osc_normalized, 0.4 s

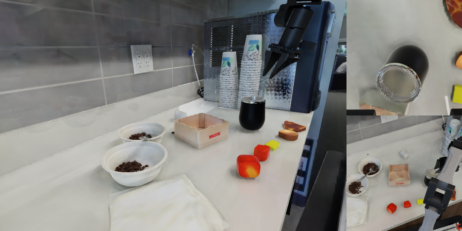R 322 -189 202, 29 7 -95, -95 13 -28, 21. Camera 103 481 280, 66 -68 -31, -72 -69 -4

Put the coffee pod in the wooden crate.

[0.189, 0.156, -0.104, -0.206, -0.003, 0.122, -0.04]
